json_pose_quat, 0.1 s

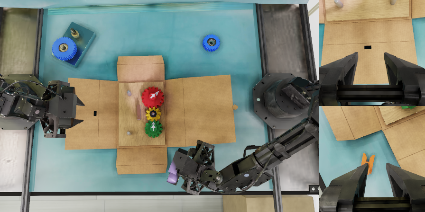R -203 -120 62, 21 35 -91, 93 -35 8, 28. L -58 208 151, 3 -45 -89, -100 3 -5, 41. Camera -160 -29 823, 18 0 -98, 0 -100 0
{"right": {"position": [-0.203, -0.120, 0.062], "rotation": [0.085, -0.799, -0.565, -0.189], "gripper": 0.028}, "left": {"position": [-0.058, 0.208, 0.151], "rotation": [0.148, 0.675, -0.701, 0.175], "gripper": 0.041}}

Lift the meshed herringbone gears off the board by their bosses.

{"right": {"position": [-0.188, -0.110, 0.070], "rotation": [0.086, -0.770, -0.610, -0.168], "gripper": 0.029}, "left": {"position": [-0.050, 0.240, 0.151], "rotation": [0.155, 0.644, -0.734, 0.147]}}
